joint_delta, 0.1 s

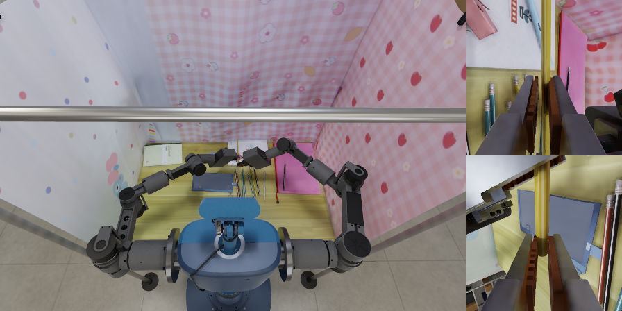R joints 0 74 -54 -48 -56 -157, 496 -57 122, 4 79 -62, 0 -62 -79, 6. L joints 4 86 -60 -93 28 -61, 544 -45 118, 39 -75 -54, 0 -58 81, 6. Camera -172 3 1196, 56 -2 -83, -1 -100 2

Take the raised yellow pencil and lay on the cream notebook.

R500500500500500500494 L500500501498500502494
